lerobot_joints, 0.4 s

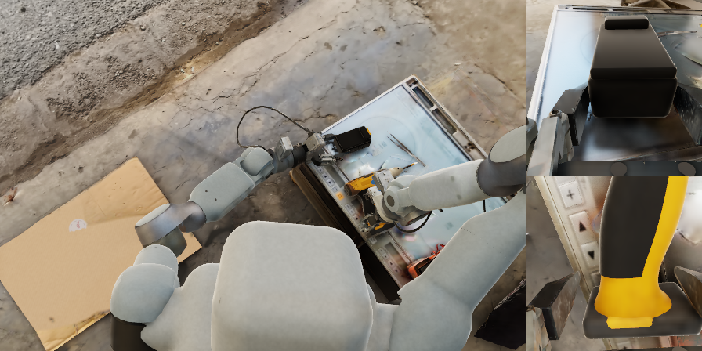R joints 50 57 -142 111 127 -15 12, 310 -288 204, -2 1 -100, 44 -90 -2, 80. L joints 31 -80 28 -51 -32 -9 27, 555 -190 214, 40 -88 -26, -90 -43 10, 61. Camera -5 30 1480, 33 1 -94, 8 -100 1
{"right_j1.pos": 49.8, "right_j2.pos": 56.8, "right_j3.pos": -141.9, "right_j4.pos": 111.1, "right_j5.pos": 126.8, "right_j6.pos": -14.5, "right_j7.pos": 12.2, "right_grip.pos": 79, "left_j1.pos": 31.0, "left_j2.pos": -79.5, "left_j3.pos": 27.9, "left_j4.pos": -51.3, "left_j5.pos": -32.1, "left_j6.pos": -8.6, "left_j7.pos": 27.4, "left_grip.pos": 61}

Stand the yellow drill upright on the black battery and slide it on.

{"right_j1.pos": 49.8, "right_j2.pos": 56.8, "right_j3.pos": -141.9, "right_j4.pos": 111.1, "right_j5.pos": 126.8, "right_j6.pos": -14.5, "right_j7.pos": 12.2, "right_grip.pos": 79, "left_j1.pos": 31.2, "left_j2.pos": -79.4, "left_j3.pos": 28.0, "left_j4.pos": -51.5, "left_j5.pos": -32.0, "left_j6.pos": -8.0, "left_j7.pos": 27.2, "left_grip.pos": 21}
